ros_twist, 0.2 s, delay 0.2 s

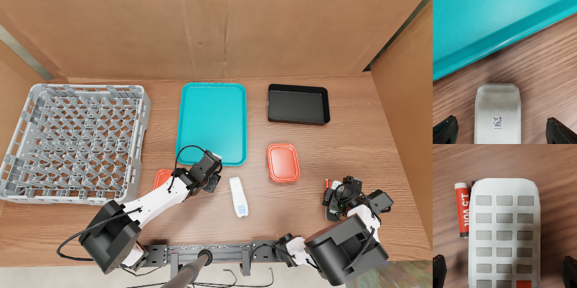R 182 -493 30, 44 -15 -89, -33 -95 0, 78. L 275 2 55, 32 -19 -93, -51 -86 1, 63. Camera 54 -33 945, 37 0 -93, -4 -100 -1

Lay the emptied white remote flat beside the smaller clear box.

right_twist: {linear: {x: 0.000, y: 0.000, z: 0.000}, angular: {x: 0.00, y: 0.00, z: 0.00}}
right_gripper: {position: 0.078}
left_twist: {linear: {x: 0.000, y: 0.000, z: 0.000}, angular: {x: 0.00, y: 0.00, z: 0.00}}
left_gripper: {position: 0.064}
